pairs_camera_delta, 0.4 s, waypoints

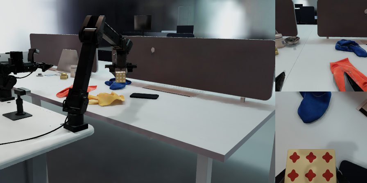R -96 -88 1441, -8 62 78, 99 -1 11, 54. L -533 -155 1501, 65 -17 74, 76 15 -63, 88. Camera 373, 0 -97 -24

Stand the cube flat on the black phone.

R: position x=+119 y=+11 z=-32 rotation rx=+0.5 ry=-0.1 rz=-0.2 grip=-41 | L: position x=+0 y=+0 z=+0
